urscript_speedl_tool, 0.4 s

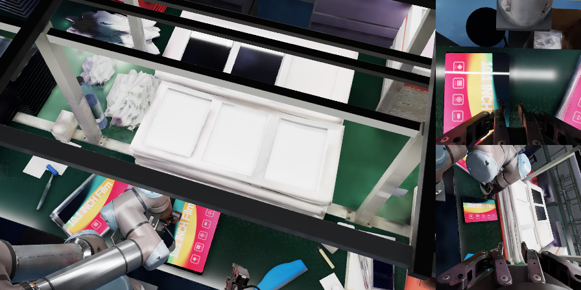R 40 1084 204, 9 67 74, 37 -71 60, 39. L -182 1406 447, 0 100 -1, -96 0 29, 29. Camera 1493, 0 89 46, 100 0 0

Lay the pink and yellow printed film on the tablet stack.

speedl(in_tool([0.000, 0.000, 0.000, 0.00, 0.00, 0.00]), a=5) # right
rq_move(144) # right
speedl(in_tool([-0.001, 0.021, -0.054, 0.00, 0.00, 0.00]), a=5) # left
rq_move(170) # left
